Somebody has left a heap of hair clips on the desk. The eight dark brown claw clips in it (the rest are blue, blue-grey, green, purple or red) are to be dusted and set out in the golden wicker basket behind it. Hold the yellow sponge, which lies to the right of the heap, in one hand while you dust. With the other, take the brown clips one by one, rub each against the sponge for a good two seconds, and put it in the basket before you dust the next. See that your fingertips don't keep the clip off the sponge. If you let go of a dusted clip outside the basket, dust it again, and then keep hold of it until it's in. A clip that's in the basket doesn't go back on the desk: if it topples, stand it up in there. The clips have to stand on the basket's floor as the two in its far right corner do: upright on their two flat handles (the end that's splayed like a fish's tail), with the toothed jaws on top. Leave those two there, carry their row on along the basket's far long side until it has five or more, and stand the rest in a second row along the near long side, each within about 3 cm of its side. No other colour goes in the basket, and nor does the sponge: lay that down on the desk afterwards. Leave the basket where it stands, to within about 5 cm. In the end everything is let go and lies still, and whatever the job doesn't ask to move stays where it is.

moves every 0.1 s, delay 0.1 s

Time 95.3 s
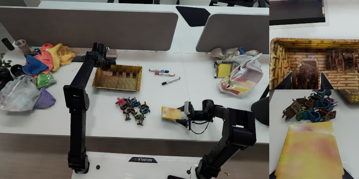C556 R555709349408534520521501598060 L452699433507583556599499489025

R503508500499501496490 L498498501
R503507500499500496490 L498498501
R503507500499500496490 L498498501
R503507500499500496490 L498498501
R503508500498501496490 L498498501
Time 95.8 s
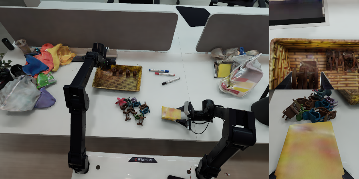C556 R555709349408534520521501598060 L452699433507582556599499489025

R503508500499501496490 L498498501
R503508500499500496490 L498498501
R503507500499500496490 L498498501
R503507500499500496490 L498498501
R503508499499500496490 L499498501
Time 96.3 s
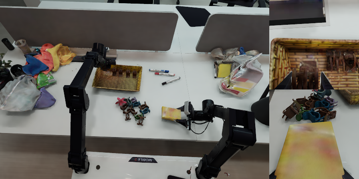C556 R555709349408534520521501598060 L452699433507582556599499489025

R503508500499500496490 L500498500
R503508500499501496490
R503508500499501496490
R503507500499500496490
R503507500499500496490
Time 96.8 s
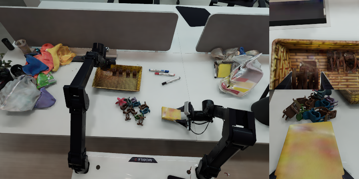C556 R555709349408534520522501598060 L452699433506582557599500490025

R503507500499500496490
R503508499499500496490
R503508499498501496490
R503508500498501496490
R503508500499501496490
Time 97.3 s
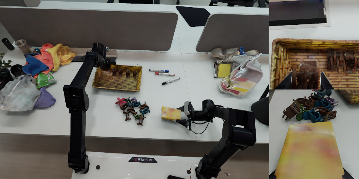C556 R555709349408534520522501598060 L452698433506582557599500490025

R503507500499500496490 L502513509
R503507500499500496490 L504526518
R503507500499500496490 L503540515
R503508500499500496490 L502547506
R503508500499500496490 L502535503
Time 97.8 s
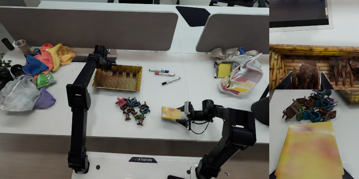C556 R555709349408534520521501598060 L452708437506582557599500490025

R503508500499500496490 L501524504
R503507499499501496490 L501515502
R503507500499501496490 L501511501
R503507500499500496490 L501508501
R503507500499500496490 L501507501
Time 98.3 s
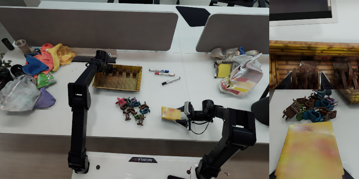C556 R555709349408534520522501598060 L452715438506582557599500490025

R503508500499500496490 L501507500499500501514
R503508499499501496490 L501506500499500501510
R503508499499501496490 L501505500499500500506
R503508500499500496490 L501506500
R503507501499500496490 L501506500
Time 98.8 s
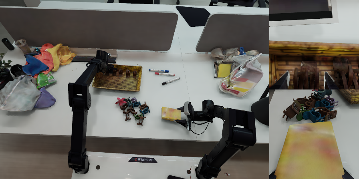C556 R555709349408534520522501598060 L452715438505582558600500490035

R503507500499500496490 L501505500
R503508500499500496490 L500506500
R503508500499500496490 L501506500
R503508500499501496490 L501505500
R503507500499501496490 L501506500
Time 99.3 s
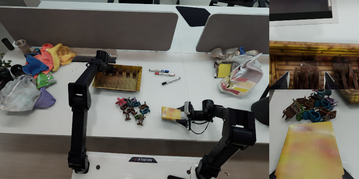C556 R555709349408534520521501598060 L452715438505582558600500490035

R503507500499500496490 L501506500
R503507500499500496490 L501506499
R503507500499500496490 L501506500
R503508499498500496490 L501506500
R503508499499501496490 L501506500
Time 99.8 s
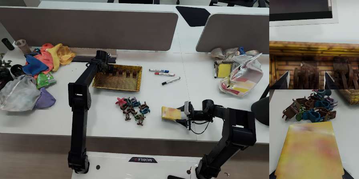C556 R555709349408534520521501598060 L452715438505582558600500490035

R503508500499501496490 L501506500
R503508500499500496490 L501506500
R503507500499500496490 L501505500
R503507500499500496490 L501505500
R503508500499501496490 L500504499
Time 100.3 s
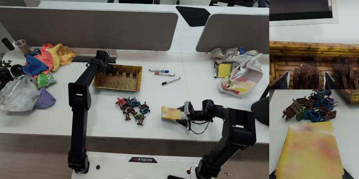C556 R555709349408534520521501598060 L452716438505582557600500490035

R503508500499501496490 L500504499
R503507500499500496490 L501503499
R503507500499500496490 L501504499
R503507500499500496490 L501504499
R503508500499500496490 L501503499
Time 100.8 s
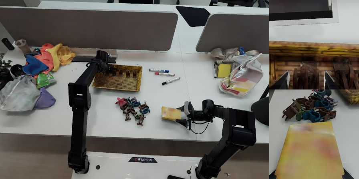C556 R555709349408534520521501598060 L452716438505582557600500490035

R503508500499500496490 L501504499
R503507500499501496490 L501504499
R503507499499501496490 L501504499
R503507499499500496490 L500503499
R503507500499500496490 L501504499
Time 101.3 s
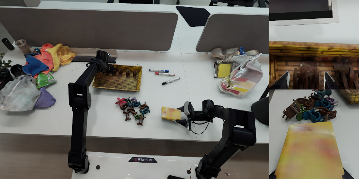C556 R555709349408534520522501598060 L452716438505582557600500490035

R503507500499500496490 L501503499
R503508500499501496490 L500503499
R503508500499501496490 L501503499
R503508500499500496490 L500503500
R503507500499500496490 L500502500
